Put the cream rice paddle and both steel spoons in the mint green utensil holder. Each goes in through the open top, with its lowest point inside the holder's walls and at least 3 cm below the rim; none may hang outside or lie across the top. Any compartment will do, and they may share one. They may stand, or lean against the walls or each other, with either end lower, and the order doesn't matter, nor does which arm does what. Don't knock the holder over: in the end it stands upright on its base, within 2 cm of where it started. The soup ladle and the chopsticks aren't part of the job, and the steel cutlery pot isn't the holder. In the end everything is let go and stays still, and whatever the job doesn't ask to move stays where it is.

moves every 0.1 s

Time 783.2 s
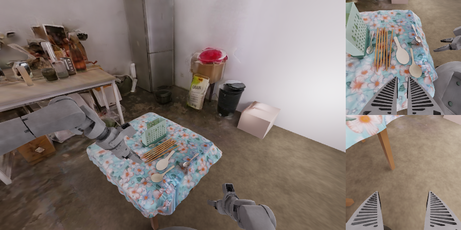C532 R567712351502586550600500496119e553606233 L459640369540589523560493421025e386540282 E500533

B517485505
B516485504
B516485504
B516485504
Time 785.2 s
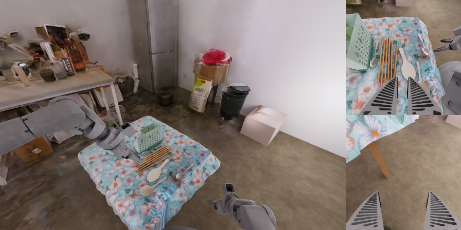C533 R567714351502586550600500497119e554609233 L459643368540589523561493421025e387543280 E500533

B517485505
B517485505
B516485504
B516485504
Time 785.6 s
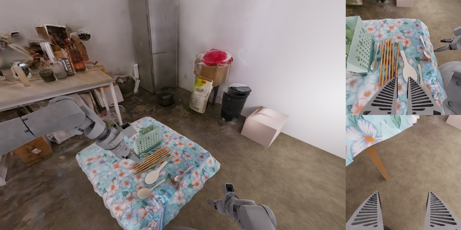C533 R566713349502586550600500497119e553608231 L458642366540589523561493421025e386542279 E500533

B516485504
B516485505
B516485505
B516485505
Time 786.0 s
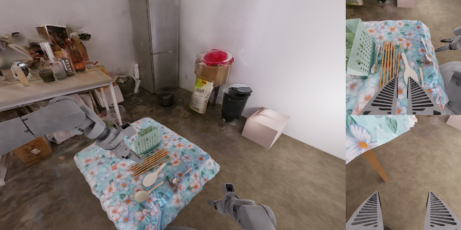C534 R568717350501586551600500498119e556612232 L460646366540589523562493422025e388546278 E500533

B516485504
B516485504
B516485504
B516485504
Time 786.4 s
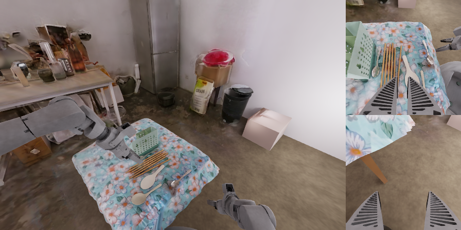C533 R569714353502586550600500497119e556609235 L462643370540589523561493421025e389543282 E500533

B513488503
B509492502
B505495501
hold
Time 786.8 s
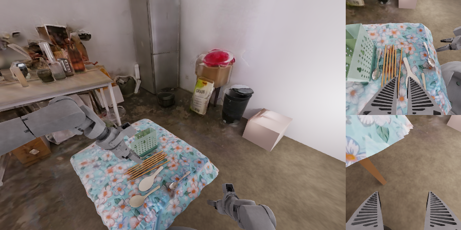C533 R566715350502586550600500497119e553609232 L458643367540589523561493421025e386543279 E500533

hold
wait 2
L504501501e501501503
L518505501498499497500e505505509
L537508502497499494500e511509518
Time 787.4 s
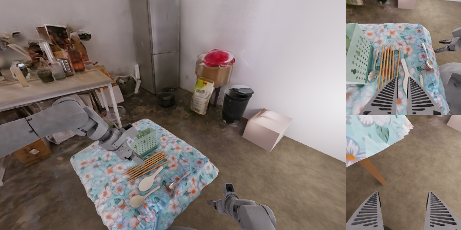C533 R566715350502586550600500497119e553609232 L463646366542588521561489422025e388545282 E500533

L554511504496499492500e517511527
L569510505495499491500e525511535
L579509504494499492500e533510542
L583510501493500494500e541506546
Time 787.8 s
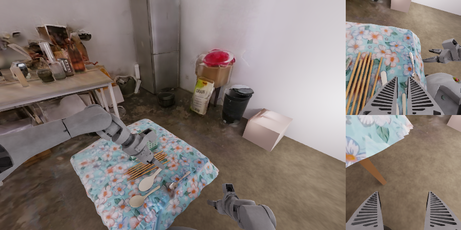C533 R566715350502586550600500497119e553609232 L490653363551585512561475425025e398549295 E500533

L582511497493501497500e548500548
L574511496494501502500e554493546
L562512497496500506500e558486543
L548513499498500510500e560480537
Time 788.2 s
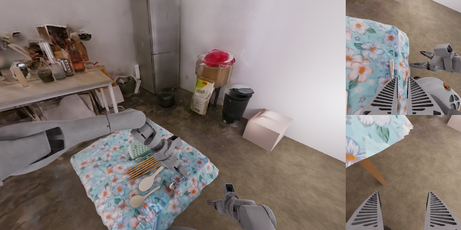C533 R566715350502586550600500497119e553609232 L515662357546589503562470428025e418547312 E500533

L531512505500499513500e561476530
L516509511503499515500e559473523
L503505519505498516500e554473516
L495500524507498516500e548475510
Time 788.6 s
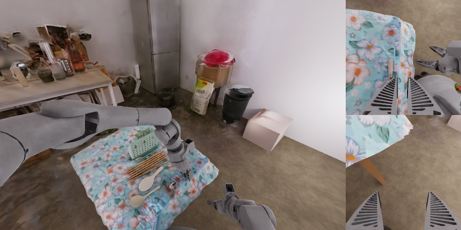C533 R566715350502586550600500497119e553609232 L518668359526597505569485429025e440538320 E500533

L491497525507498514500e540479506
L491495521506499510500e530483503
L495494516504499506500e518489501
L500495510502499502500e508495500
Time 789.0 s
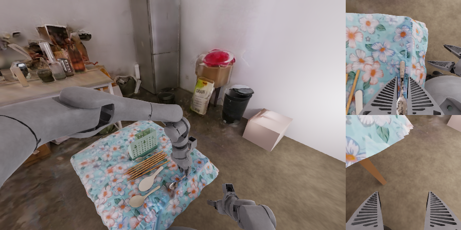C533 R566715350502586550600500497119e553609232 L515668365513598511571498430025e450533321 E500533

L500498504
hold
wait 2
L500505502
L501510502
